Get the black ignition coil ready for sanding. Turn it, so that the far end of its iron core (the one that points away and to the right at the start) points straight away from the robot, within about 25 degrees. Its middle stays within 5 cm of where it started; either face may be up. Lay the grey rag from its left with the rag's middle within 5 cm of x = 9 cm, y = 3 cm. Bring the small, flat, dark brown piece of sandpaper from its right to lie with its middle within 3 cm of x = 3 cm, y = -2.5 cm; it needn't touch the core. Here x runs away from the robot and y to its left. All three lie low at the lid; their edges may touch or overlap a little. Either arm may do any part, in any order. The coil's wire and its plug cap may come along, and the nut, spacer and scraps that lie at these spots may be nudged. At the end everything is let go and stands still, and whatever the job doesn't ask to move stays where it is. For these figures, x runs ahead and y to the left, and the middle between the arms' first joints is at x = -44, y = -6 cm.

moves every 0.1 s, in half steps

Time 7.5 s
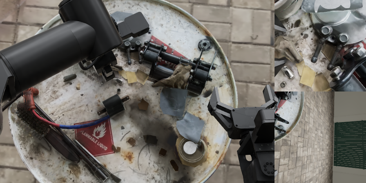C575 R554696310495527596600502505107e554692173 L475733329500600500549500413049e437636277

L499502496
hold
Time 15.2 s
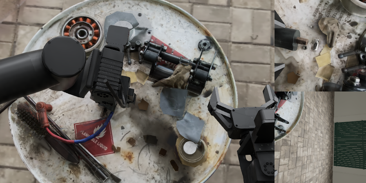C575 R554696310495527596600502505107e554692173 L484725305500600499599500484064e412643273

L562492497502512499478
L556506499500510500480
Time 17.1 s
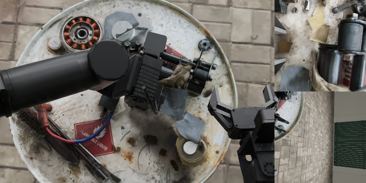C575 R554696310495527596600502505107e554692173 L502730304500600500597500475044e431644275

L500510500
L500510500
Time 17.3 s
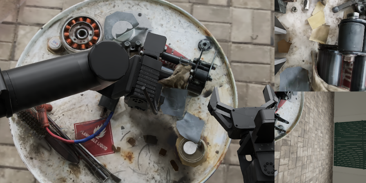C575 R554696310495527596600502505107e554692173 L502731304500600500597500475044e432645275

L501510502500498500500
L501512502
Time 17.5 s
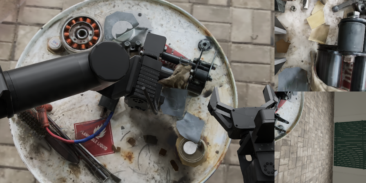C575 R554696310495527596600502505107e554692173 L502732304500600500597500475044e432645274

L501512502
L500510500
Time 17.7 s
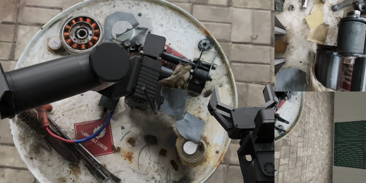C575 R554696310495527596600502505107e554692173 L502733304500600500597500475044e433646274

L499510498
L499510498
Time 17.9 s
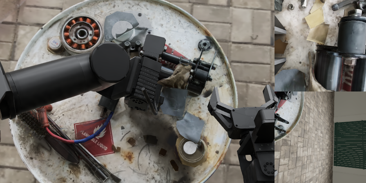C575 R554696310495527596600502505107e554692173 L502734304500600500597500475044e433646274

L500508500
L500500500
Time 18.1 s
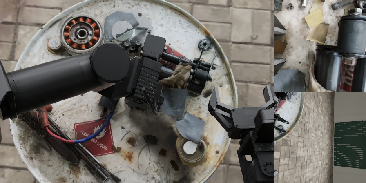C575 R554696310495527596600502505107e554692173 L502734304500600500597500475044e433646274

hold
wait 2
L500498500500500500490
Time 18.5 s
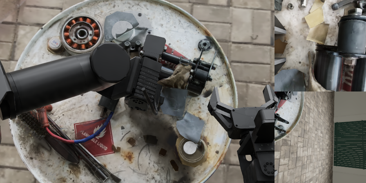C575 R554696310495527596600502505107e554692173 L502734304500600500597500475043e433646274

L500498500500500500490
L502498499500500500472
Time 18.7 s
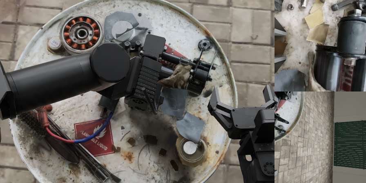C575 R554696310495527596600502505107e554692173 L502734304500600500597500475034e433646274

L502498499500500500475
L500496500500500500483
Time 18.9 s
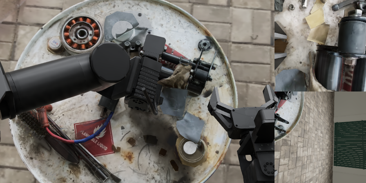C575 R554696310495527596600502505107e554692173 L502734304500600500597500475026e433646274

L500496500500500500488
L500496500500500500488
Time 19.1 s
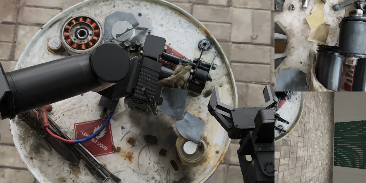C575 R554696310495527596600502505107e554692173 L502734304500600499597500475026e433646274

L501496502500500500488
L501488504
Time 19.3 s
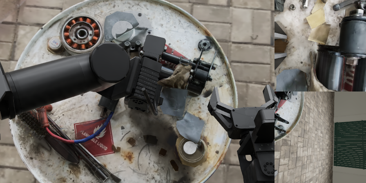C575 R554696310495527596600502505107e554692173 L502734304500600499597500475026e433646274

L499480504
L497474509
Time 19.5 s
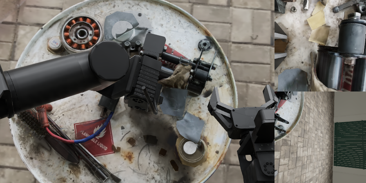C575 R554696310495527596600502505107e554692173 L501732304500600499597500475026e432645275

L492470515
L495478512
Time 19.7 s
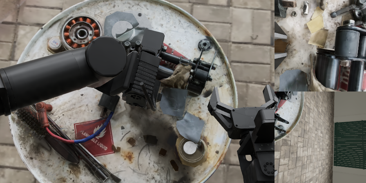C575 R554696310495527596600502505107e554692173 L500729305500600499597500475026e431644275

L500490506
L502496499
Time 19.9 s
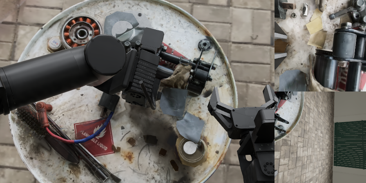C575 R554696310495527596600502505107e554692173 L500729306500600499597500475026e431643275

hold
hold
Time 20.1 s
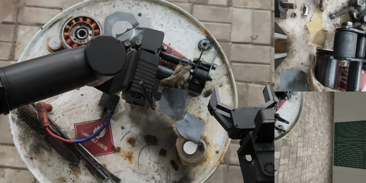C575 R554696310495527596600502505107e554692173 L500729305500600499597500475026e431643275

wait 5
L492500515500512500490
L484500528502524499490
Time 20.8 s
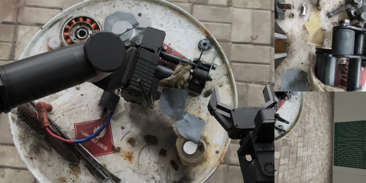C575 R554696310495527596600502505107e554692173 L500729307501600499595499469026e432642275

L479500538502528499490
L479502534500526500490
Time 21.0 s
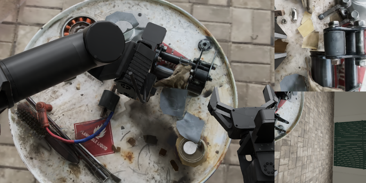C575 R554696310495527596600502505107e554692173 L498729309501600499592498461026e434641276

L487500525503514501490
L491502518503512501490
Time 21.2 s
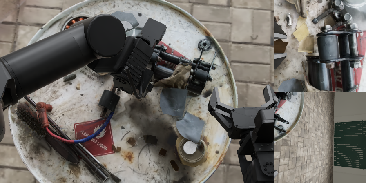C575 R554696310495527596600502505107e554692173 L496729313501600500589499454026e437639276

L490508516500514500490
L490506516501512502490
